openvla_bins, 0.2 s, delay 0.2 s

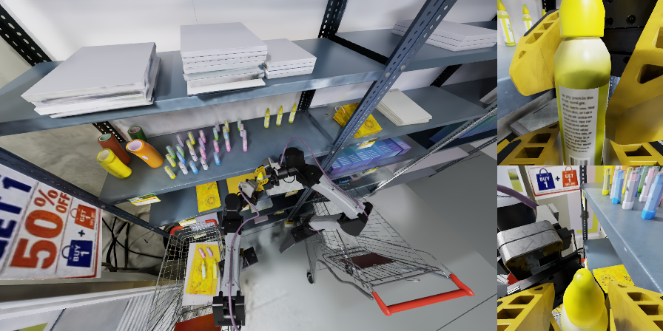R 38 63 662, -96 28 7, -18 -78 60, 46. L 53 88 706, 70 -59 40, 72 54 -44, 28. Camera 970, 0 -60 -80

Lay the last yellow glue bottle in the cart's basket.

140 130 126 125 126 122 125 127 135 128 125 131 132 57
